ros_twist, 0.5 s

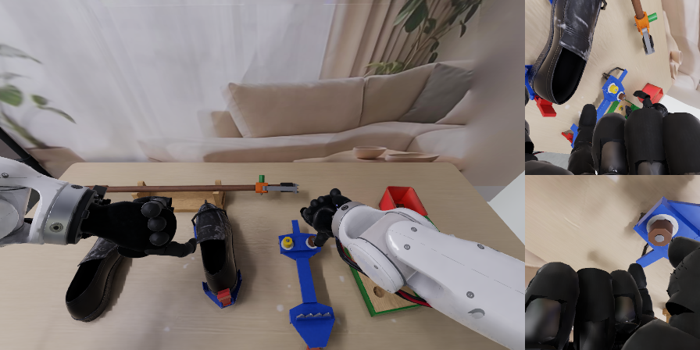R 442 -141 130, -6 20 -98, -100 -5 5, 33, tips -15 -129 202, 4 -171 205, -4 -124 119, -5 -129 104, 21 -117 96. L 374 170 234, 23 1 -97, 12 -99 2, 60, tips -37 120 206, -12 190 202, -4 128 108, 4 136 94, 15 128 80. Camera 161 -10 622, 70 1 -72, 0 -100 -1

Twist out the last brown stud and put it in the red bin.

right_twist: {linear: {x: 0.000, y: 0.000, z: 0.000}, angular: {x: 0.00, y: 0.00, z: 0.00}}
right_gripper: {position: 0.035}
right_thumb: {thumb_x: 0.000, thumb_y: 0.000, thumb_z: 0.000}
right_index: {index_x: 0.000, index_y: 0.000, index_z: 0.000}
right_middle: {middle_x: 0.000, middle_y: 0.000, middle_z: 0.000}
right_ring: {ring_x: 0.000, ring_y: 0.000, ring_z: 0.000}
right_little: {little_x: 0.000, little_y: 0.000, little_z: 0.000}
left_twist: {linear: {x: -0.028, y: -0.124, z: -0.004}, angular: {x: 0.01, y: 0.08, z: -0.03}}
left_gripper: {position: 0.049}
left_thumb: {thumb_x: 0.014, thumb_y: 0.013, thumb_z: 0.000}
left_index: {index_x: 0.012, index_y: -0.015, index_z: -0.005}
left_middle: {middle_x: 0.000, middle_y: 0.000, middle_z: 0.000}
left_ring: {ring_x: 0.000, ring_y: 0.000, ring_z: 0.000}
left_little: {little_x: 0.000, little_y: 0.000, little_z: 0.000}
